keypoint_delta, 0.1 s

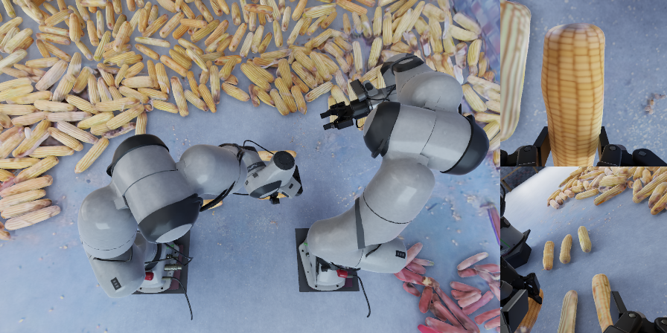R 286 897 488, -90 41 -17, 6 49 87, 79. L 87 1078 236, -4 100 -9, 13 -8 -99, 47. Camera 1165, 0 95 32, 100 0 0

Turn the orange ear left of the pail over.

R523511503506500495497497486 L535530491448499552459488474
